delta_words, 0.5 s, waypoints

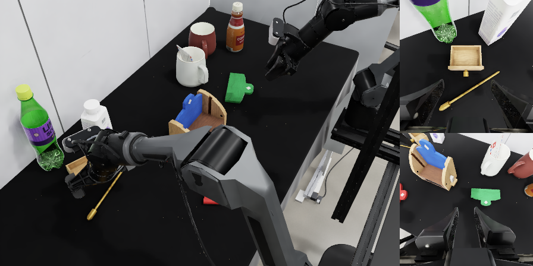R 186 644 853, -58 81 6, 11 0 99, 32. L -232 740 574, -29 88 38, 80 0 60, 99. Camera 787, 0 72 70, 100 0 0

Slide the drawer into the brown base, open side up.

R right 0 open 1 L left 7 up 8 away 5 tipaway 1 tipleft 1 open 1
